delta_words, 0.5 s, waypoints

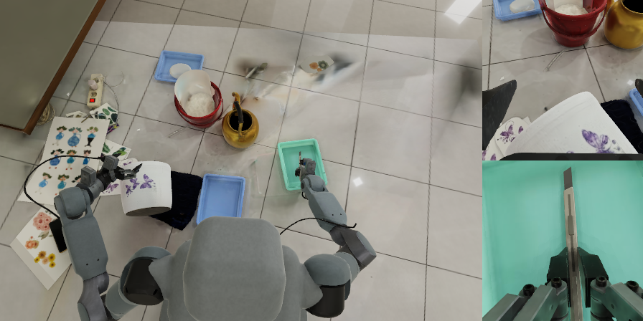R 325 1485 507, 3 83 56, 100 0 -5, 9. L -435 1122 420, 36 58 73, 90 0 -44, 101. Camera 1500, 1 94 35, 100 -1 0

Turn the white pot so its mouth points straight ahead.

R away 1 open 17
